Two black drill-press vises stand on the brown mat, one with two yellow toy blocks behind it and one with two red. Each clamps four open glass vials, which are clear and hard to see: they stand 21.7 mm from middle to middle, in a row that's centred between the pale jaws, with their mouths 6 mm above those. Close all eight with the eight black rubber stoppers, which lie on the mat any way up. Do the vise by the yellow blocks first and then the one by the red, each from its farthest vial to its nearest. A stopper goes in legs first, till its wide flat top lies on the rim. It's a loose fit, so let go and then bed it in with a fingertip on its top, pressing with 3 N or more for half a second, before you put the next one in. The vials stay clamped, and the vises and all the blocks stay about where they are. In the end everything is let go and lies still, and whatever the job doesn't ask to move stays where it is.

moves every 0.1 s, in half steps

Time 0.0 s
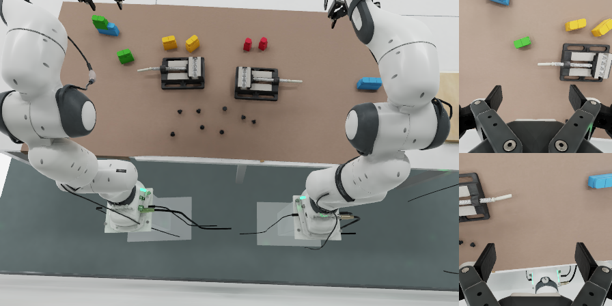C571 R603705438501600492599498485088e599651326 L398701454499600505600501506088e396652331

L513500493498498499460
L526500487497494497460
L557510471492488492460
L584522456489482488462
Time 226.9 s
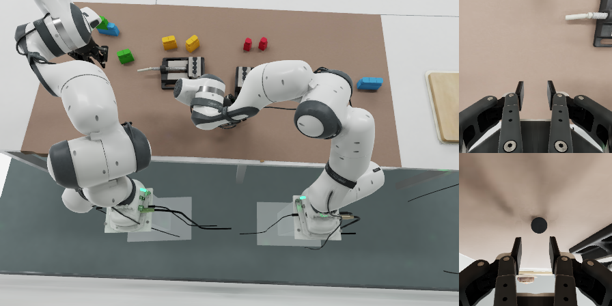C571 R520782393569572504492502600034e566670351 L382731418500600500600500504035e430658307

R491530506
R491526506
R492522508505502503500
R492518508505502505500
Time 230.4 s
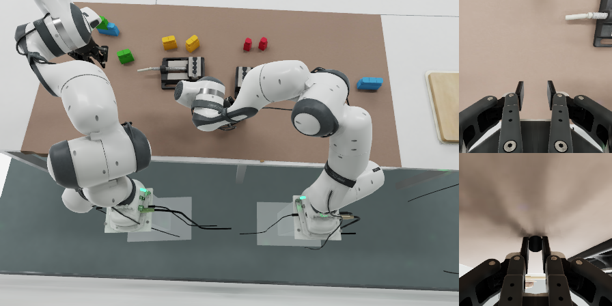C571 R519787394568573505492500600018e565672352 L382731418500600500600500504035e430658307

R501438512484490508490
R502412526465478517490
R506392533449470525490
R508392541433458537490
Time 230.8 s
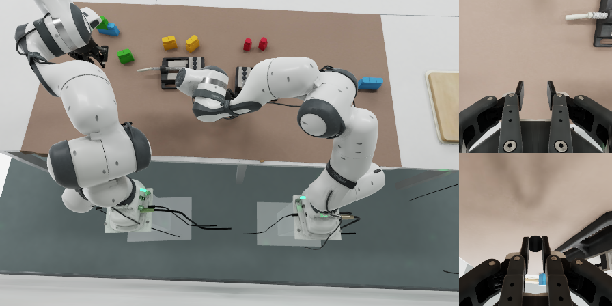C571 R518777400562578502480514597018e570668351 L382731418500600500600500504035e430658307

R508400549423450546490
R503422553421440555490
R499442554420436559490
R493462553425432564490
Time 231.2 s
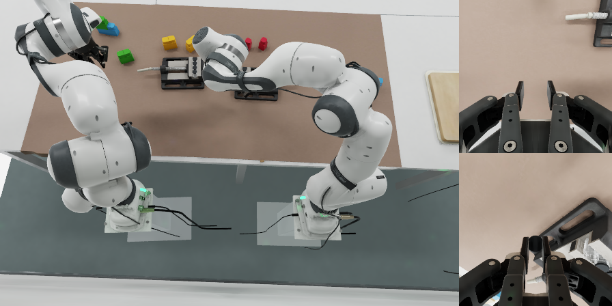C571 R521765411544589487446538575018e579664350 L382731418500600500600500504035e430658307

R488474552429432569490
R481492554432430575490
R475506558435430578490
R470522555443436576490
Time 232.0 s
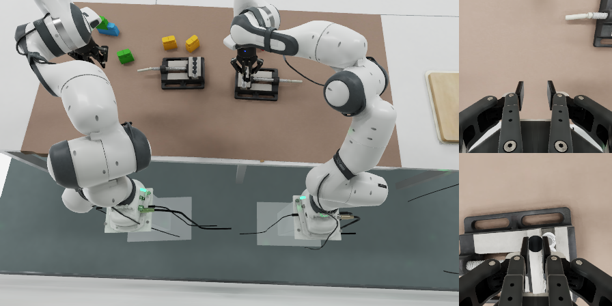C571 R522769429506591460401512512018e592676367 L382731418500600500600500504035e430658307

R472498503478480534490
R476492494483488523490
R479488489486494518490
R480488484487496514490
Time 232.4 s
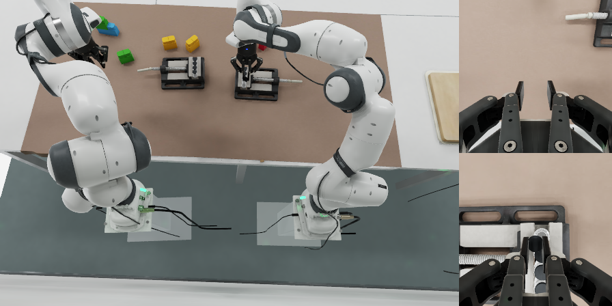C571 R521771431502590457400505506018e593680371 L382731418500600500600500504035e430658307

R482488484488498511490
R484488485488498511490
R484488485488498511490
R484488485488498511490
R484488485488498511490
R484486485488500511490
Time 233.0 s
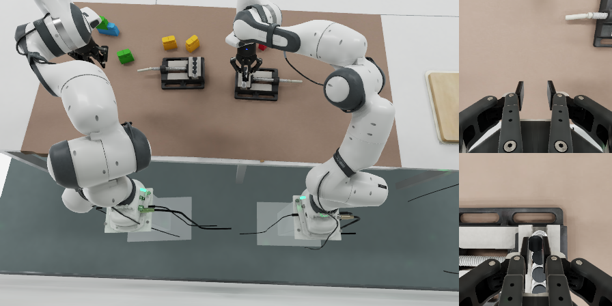C571 R520771430501589455400503505018e593680371 L382731418500600500600500504035e430658307

R489488490490500509490
R495492495493500506490
R497494495495500505490
R497498495
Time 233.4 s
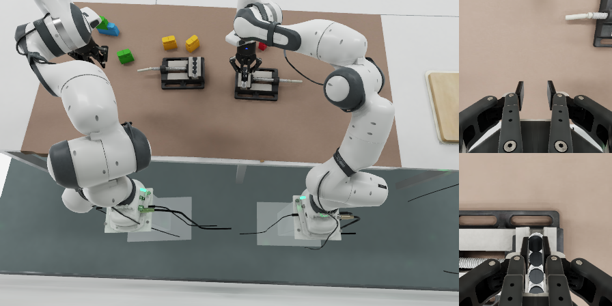C571 R520770430499588453400502504018e594681371 L382731418500600500600500504035e430658307

R497502495
R497504495
R497506495
R497506495
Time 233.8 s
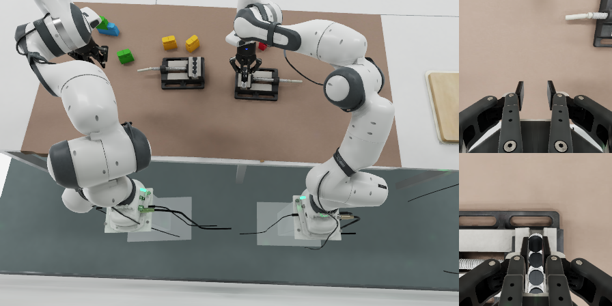C571 R520771430499588453400501504018e594681372 L382731418500600500600500504035e430658307

R497506495
R497504497
R497502497
R497500497
R497500497
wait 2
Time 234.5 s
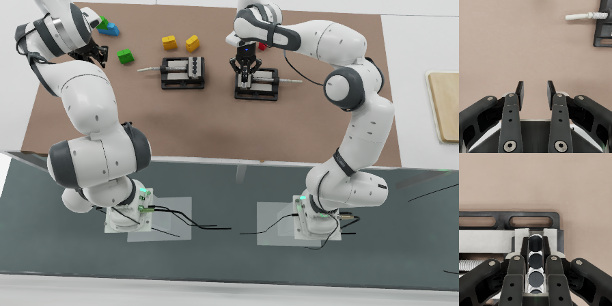C571 R519771429499588452400501504018e594681372 L382731418500600500600500504035e430658307

R497500497
hold
hold
hold
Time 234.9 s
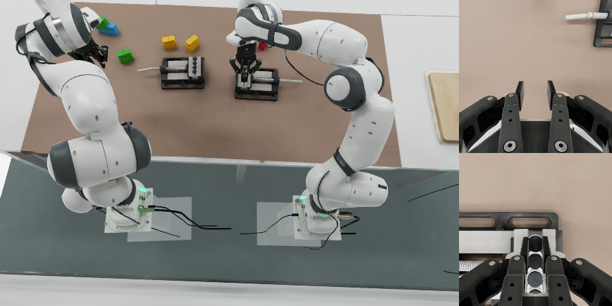C571 R519771429498588452400500505018e594681372 L382731418500600500600500504035e430658307

hold
hold
hold
hold
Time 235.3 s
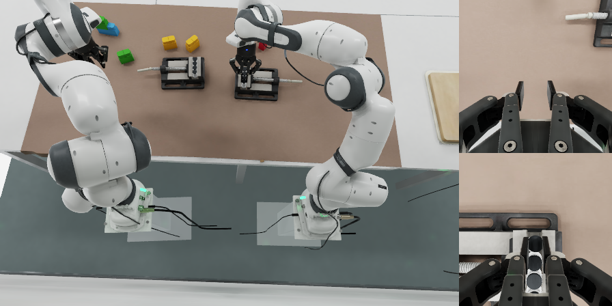C571 R519772429497588452400500505018e594681372 L382731418500600500600500504035e430658307

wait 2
R502502501
R502504500
R502506500
R502508500
R502508500
R502508501
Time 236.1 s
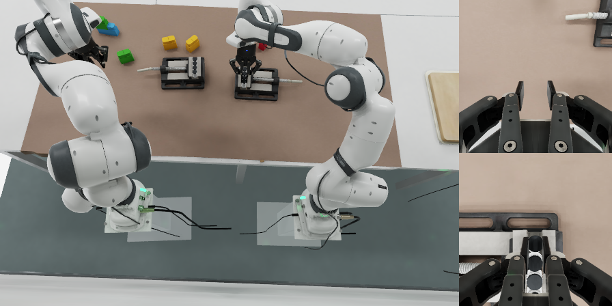C571 R519772429497588452400499505018e595681372 L382731418500600500600500504035e430658307

R502508500
R502510500
R500508500
R500508500
R500508500
R500508500
R500508500
R500508500
R500508500
R500508500
R500508500
R500508500
R502510500
R502512500
R502512500
R502514500
R502512500
R500508500
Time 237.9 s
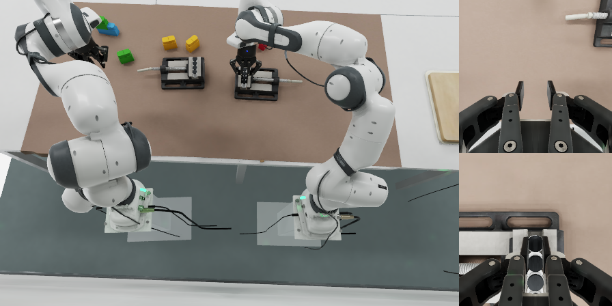C571 R519773429497588452400499505018e595682372 L382731418500600500600500504035e430658307

R500508500
R500508500
R500506500
R500508500
R500506500
R500506500
R500500500500498498514
R500492500500498498513
R500484498500498498513
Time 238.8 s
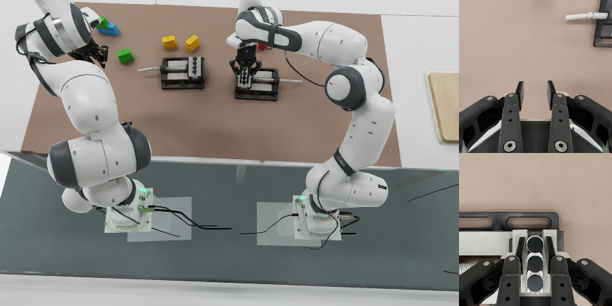C571 R519774429497588452400499505028e595682372 L382731418500600500600500504035e430658307

R500476498
R501470496
R502468493
R503470495
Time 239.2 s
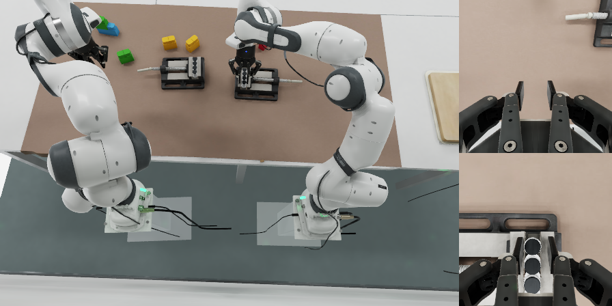C571 R518773428497588452400499504031e594682372 L382731418500600500600500504035e430658307

R505474495
R507474496
R507474496
R507474496
R507474496
R507474496
R508476498
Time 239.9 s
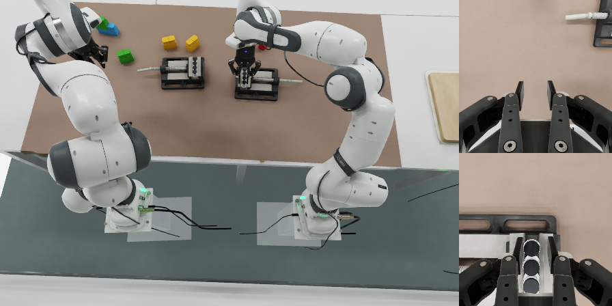C571 R518773428498587452400499504031e594681372 L382731418500600500600500504035e430658307

R508478498
R504484501
R504490501
R502494500
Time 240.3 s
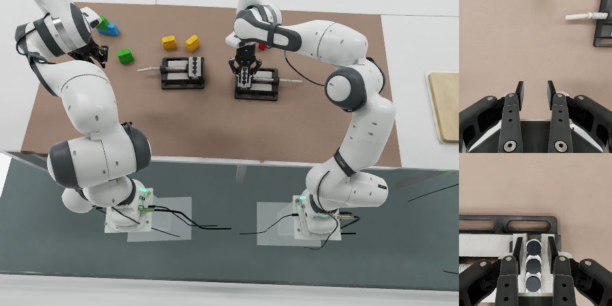C571 R519771428498588452400500504031e594680371 L382731418500600500600500504035e430658307

R502496500
R502496500
R502496500
R502496500
R502496501
R502496501
R502496501
R500496502
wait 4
R500500500500502500473
R500506500500502500473
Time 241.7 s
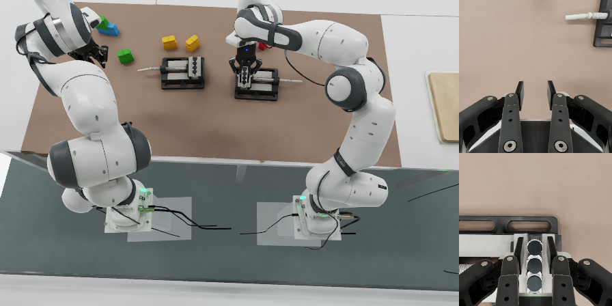C571 R519770428498588452400500504020e594680371 L382731418500600500600500504035e430658307

R500510500500502500475
R500514500502502500493
R500518500
R500522500
R500526500
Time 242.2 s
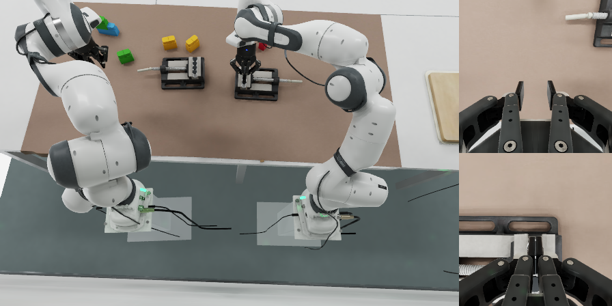C571 R519770428498587451400500504004e594680371 L382731418500600500600500504035e430658307

R500528500
R499530502
R499532502
R497532503
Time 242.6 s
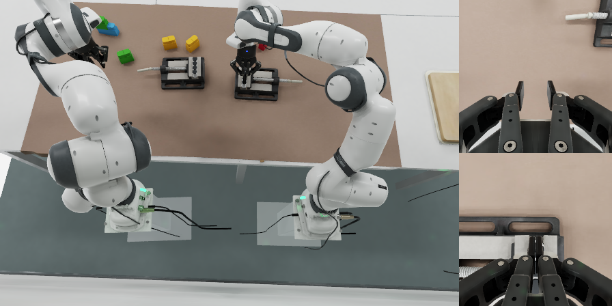C571 R520772427498587451400500504004e595680371 L382731418500600500600500504035e430658307

R497532503
R497534503
R497538503
R497540503
R499544502
R499544502
R499544502
R499544502
R499544502
R499544502
R499544502
R499544502
R499544502
R499544502
R499544502
R499544502
R499544502
R499532502502500500540
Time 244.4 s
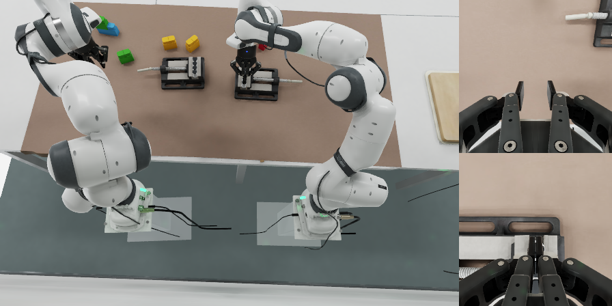C571 R520772427498587451400500504005e595680371 L382731418500600500600500504035e430658307

R499520502502500500540
R509494504502500500540
R522468505502500500540
R547430505502500500527
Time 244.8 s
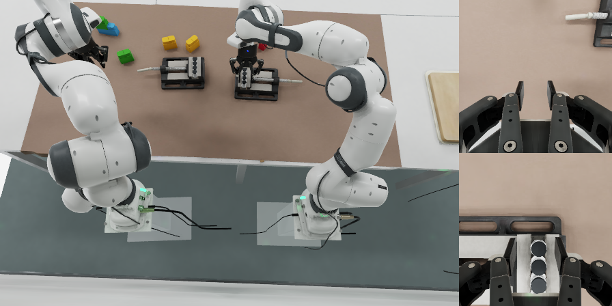C571 R521770428498587451400501505053e595679370 L382731418500600500600500504035e430658307

R569396505502500501513
R594388505
R613392507
R612420503
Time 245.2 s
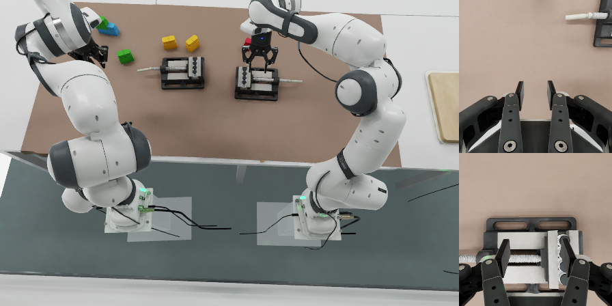C571 R534753430497588452400500506060e600672364 L382731418500600500600500504035e430658307

R603448499
R581478494
R564498492
R543512491
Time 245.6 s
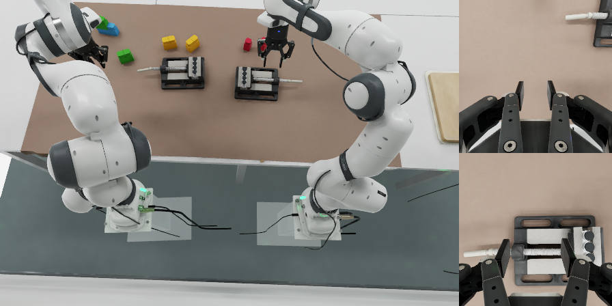C571 R547747430497588452400500506060e604668359 L382731418500600500600500504035e430658307

R531516492
R519516493e516498496
R511516495e516500498
R507512496
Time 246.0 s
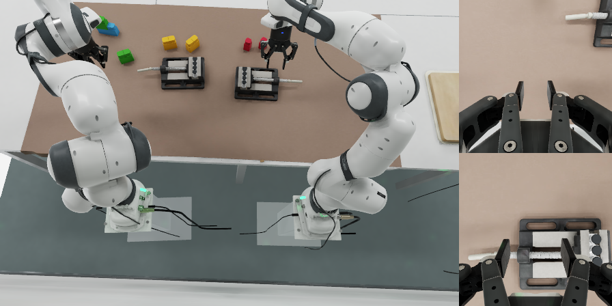C571 R549748429496587451400499506060e605667358 L382731418500600500600500504035e430658307

R507514502
R505516505
R506516507
R504516507
R504514509
R506514509
R506514509
R506514509
R506514509
R506514509
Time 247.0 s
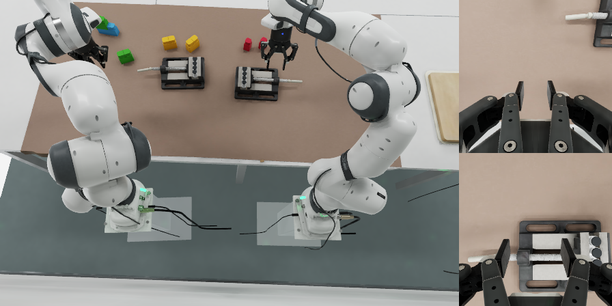C571 R549748428496587451400499506060e606667358 L382731418500600500600500504035e430658307

R506514509
R506512509
R506508507
R503504505
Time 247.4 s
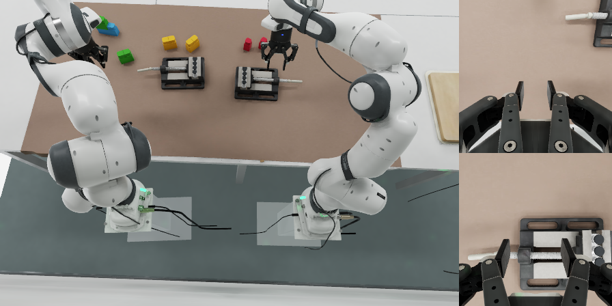C571 R549750429497588452400499506060e606667358 L382731418500600500600500504035e430658307

R501502506
R501502504
R501502504
hold
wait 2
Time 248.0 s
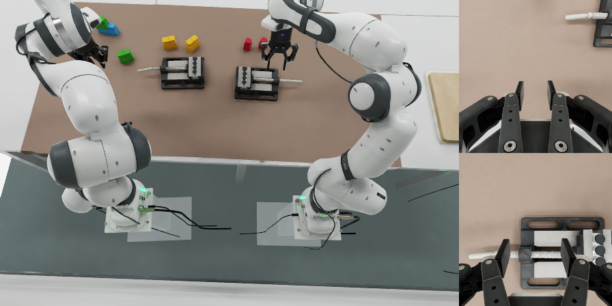C571 R550750429497588452400500505060e606667358 L382731418500600500600500504035e430658307

hold
hold
hold
hold
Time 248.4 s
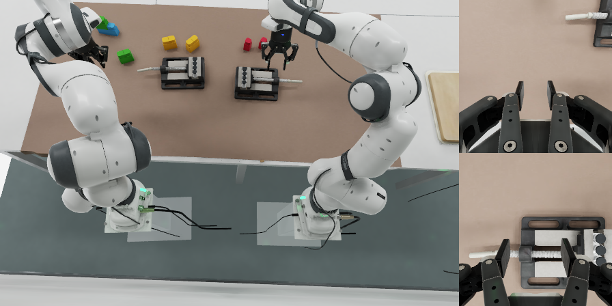C571 R550750429498588453400500505060e606667358 L382731418500600500600500504035e430658307

hold
hold
hold
hold
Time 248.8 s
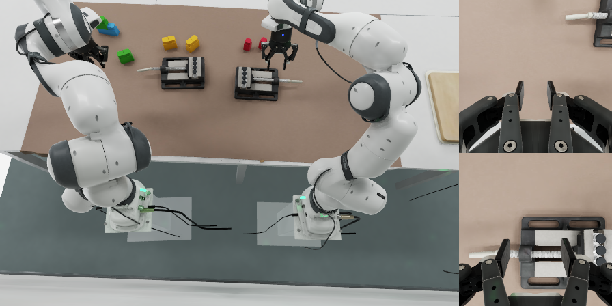C571 R550750429498588453400500505060e606667358 L382731418500600500600500504035e430658307

hold
hold
hold
hold
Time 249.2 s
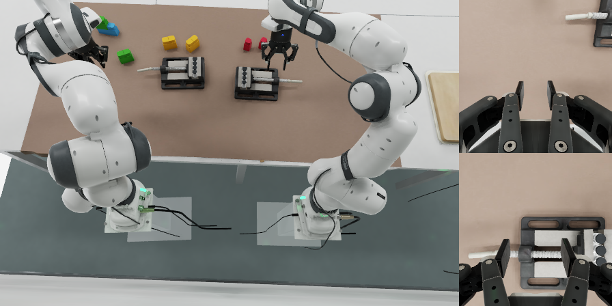C571 R550750429498588452400500505060e606667358 L382731418500600500600500504035e430658307

done
